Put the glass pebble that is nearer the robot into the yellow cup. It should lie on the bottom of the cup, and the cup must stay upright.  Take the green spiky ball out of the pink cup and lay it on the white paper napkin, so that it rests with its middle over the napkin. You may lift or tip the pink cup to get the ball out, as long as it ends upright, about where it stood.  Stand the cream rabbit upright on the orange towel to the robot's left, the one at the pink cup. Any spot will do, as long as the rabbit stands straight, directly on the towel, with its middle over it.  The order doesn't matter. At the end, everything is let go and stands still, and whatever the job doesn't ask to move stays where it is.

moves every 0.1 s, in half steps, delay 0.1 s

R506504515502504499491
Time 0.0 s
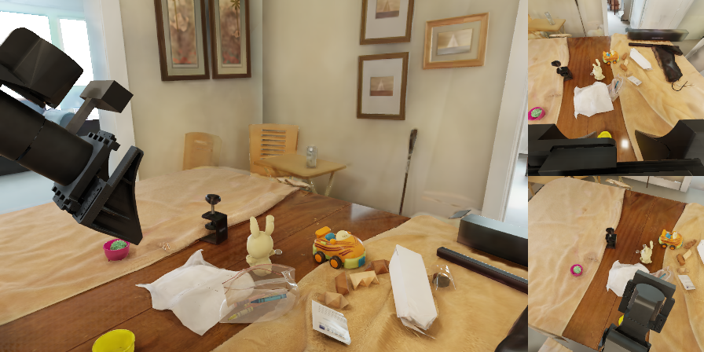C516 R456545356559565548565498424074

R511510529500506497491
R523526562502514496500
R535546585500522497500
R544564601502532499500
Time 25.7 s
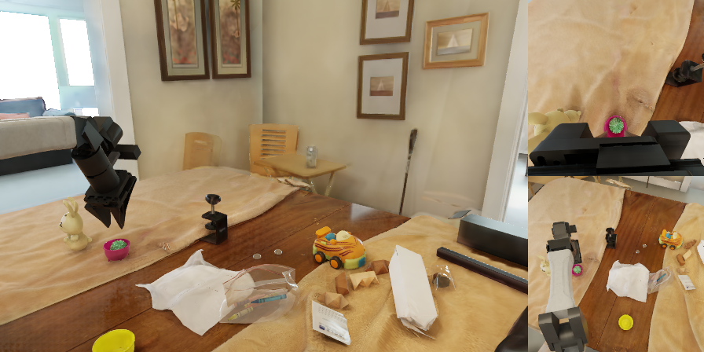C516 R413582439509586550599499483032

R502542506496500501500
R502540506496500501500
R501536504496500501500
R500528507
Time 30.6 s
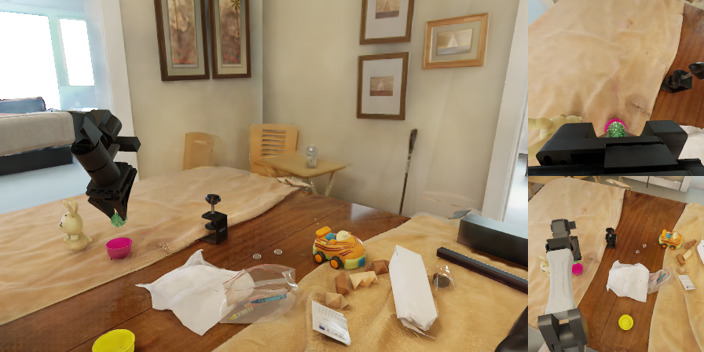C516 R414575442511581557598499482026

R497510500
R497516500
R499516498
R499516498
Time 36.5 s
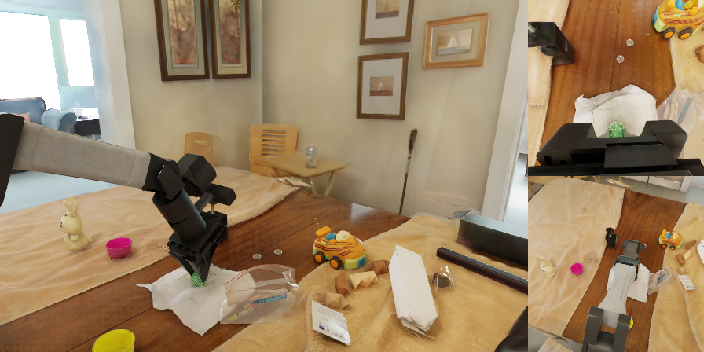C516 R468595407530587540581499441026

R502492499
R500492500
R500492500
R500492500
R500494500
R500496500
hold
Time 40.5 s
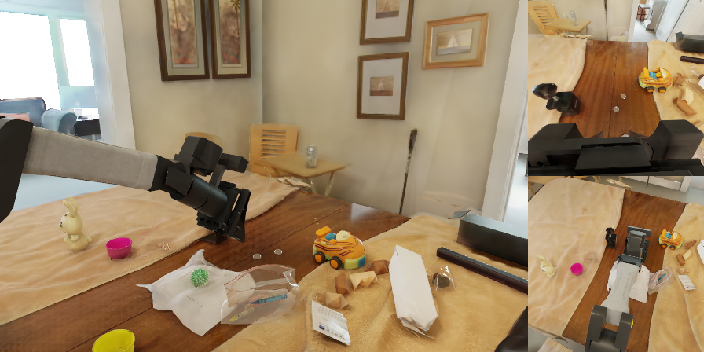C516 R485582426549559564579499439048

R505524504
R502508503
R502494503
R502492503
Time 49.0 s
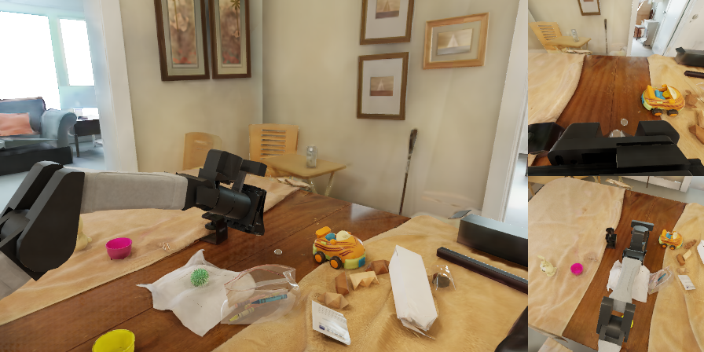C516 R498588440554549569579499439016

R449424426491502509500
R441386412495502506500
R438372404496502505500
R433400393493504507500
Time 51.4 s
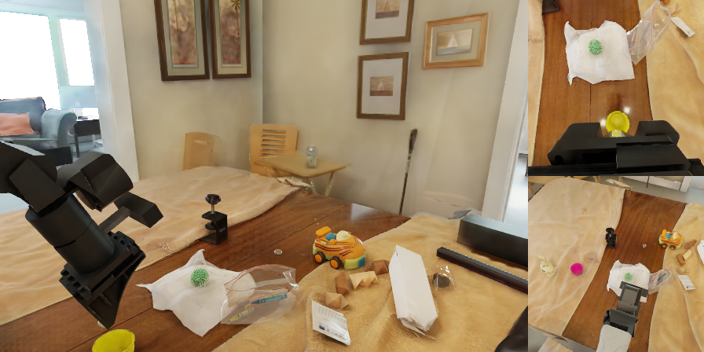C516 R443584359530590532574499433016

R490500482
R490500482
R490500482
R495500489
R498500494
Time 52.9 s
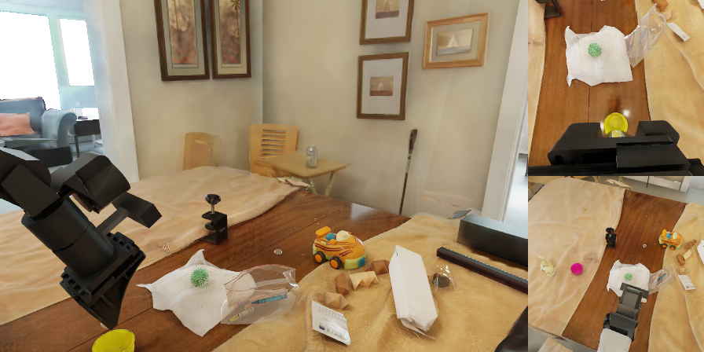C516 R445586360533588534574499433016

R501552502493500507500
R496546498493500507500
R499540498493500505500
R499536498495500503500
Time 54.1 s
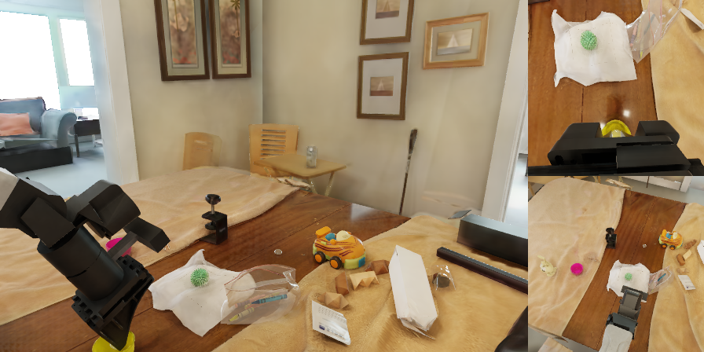C516 R445595360532589533574499433016

R497518500495500503500
R497518500495500503500
R497514500
R498508501
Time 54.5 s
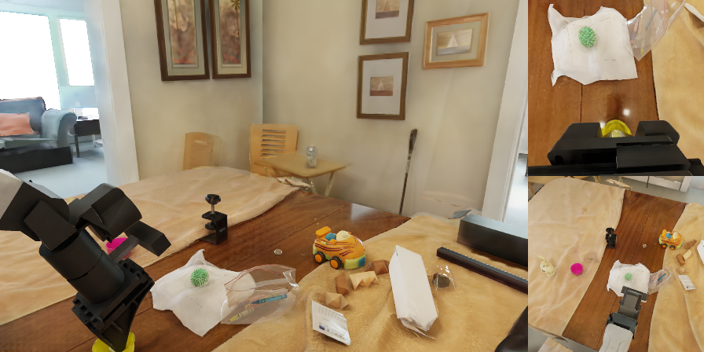C516 R445597360530590532574499433016

hold
hold
hold
hold
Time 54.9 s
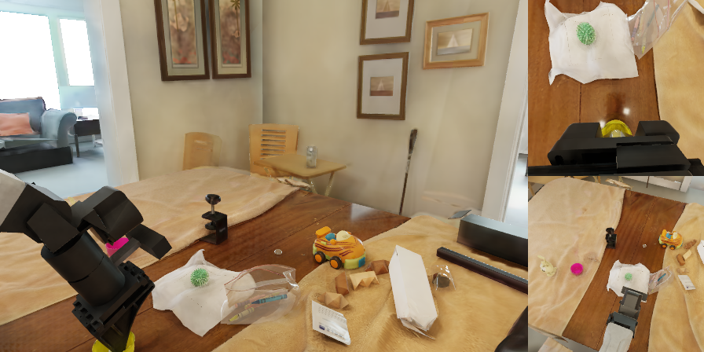C516 R445598360530590531574499433016

hold
R501498502500500500514
R503498500500500500509
hold
hold
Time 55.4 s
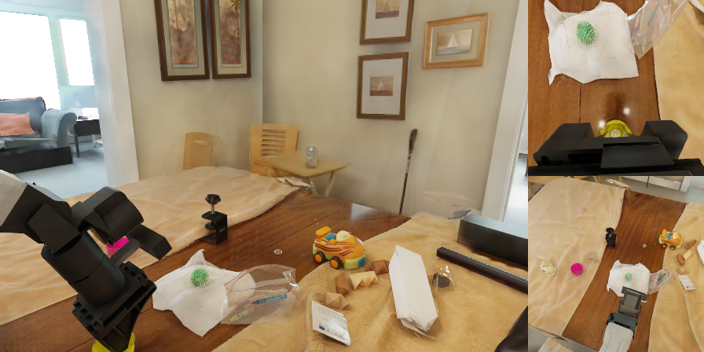C516 R445598360530590531574499433022

R501496502
R501496502
R501496502
R501498502
R503486505505500497500
R505478507507500495500
R506460508510500490500
R510444510515500487500
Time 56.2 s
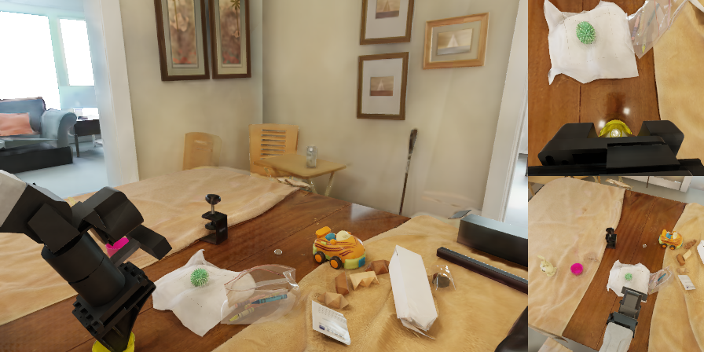C516 R445597360530590531574499433024

R510418510522500480500
R509404509526500477500
R495398496514500488540
R482404481497500502540
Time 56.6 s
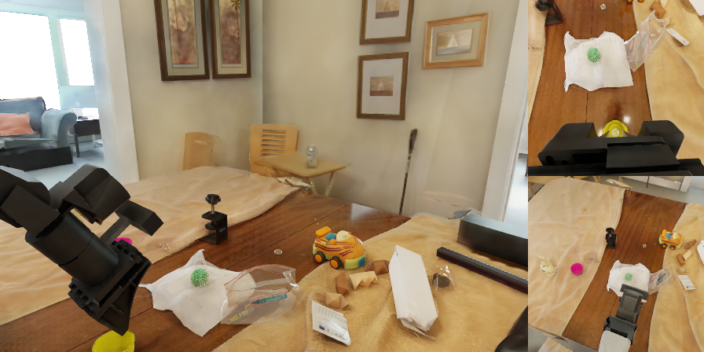C516 R446587361537585539574498433032

R483414483493500507533
R491416491498500504511
R494432495498500501500
R494444495500500500500
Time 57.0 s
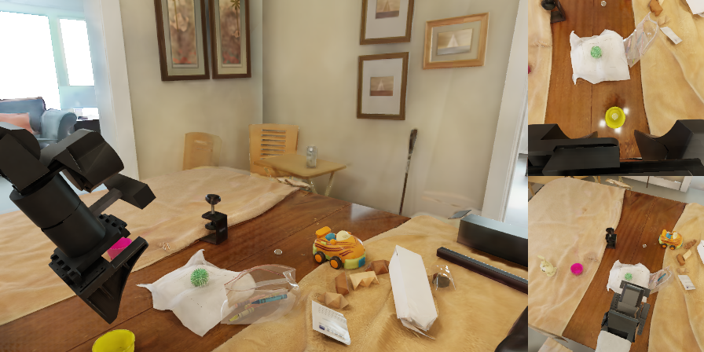C516 R442576357531590532574499433072

R496458498500500500500
R495466496
R499476498
R500482500
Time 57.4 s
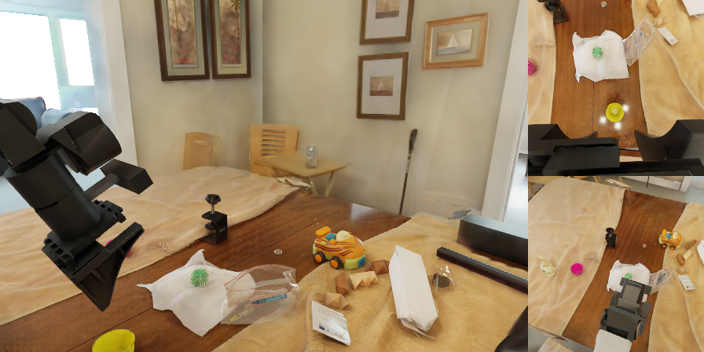C516 R441571356529591530574499433072

R501484502
R501484502
R501484502
R501484502
R501486502
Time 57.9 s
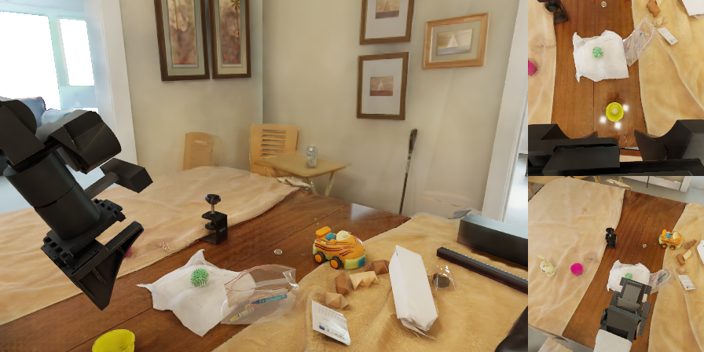C516 R441570356529591530574499433072

R500490500
R499492498
R499494498
R502496499
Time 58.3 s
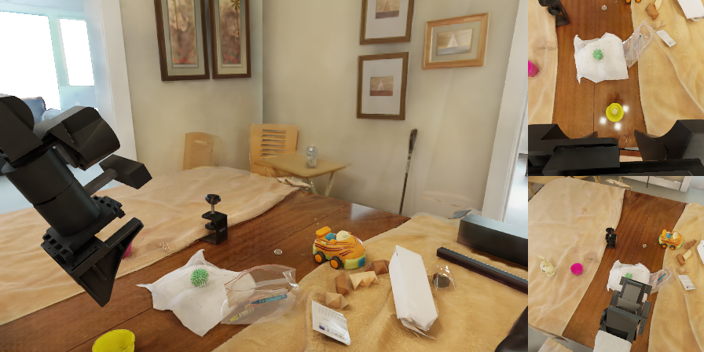C516 R441569356530590531574499433072

hold
hold
hold
hold
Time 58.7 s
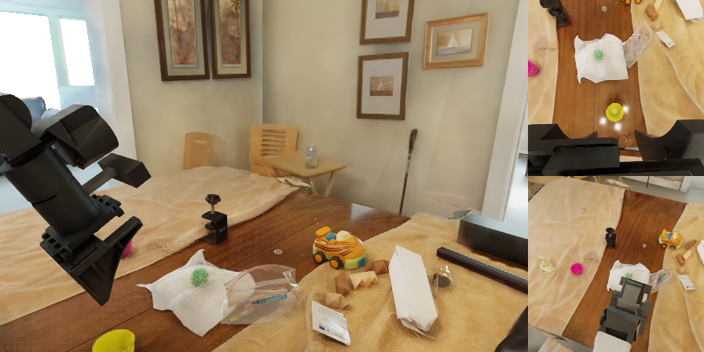C516 R441569356530590531574499433072

hold
hold
hold
hold
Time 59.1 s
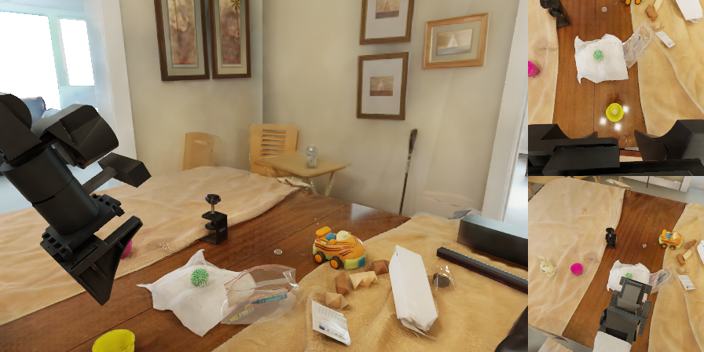C516 R441569356530590532574499433072

hold
hold
hold
hold
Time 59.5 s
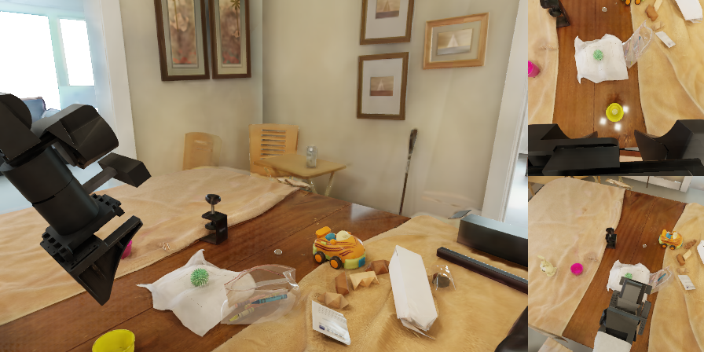C516 R441569356530590532574499433072

done
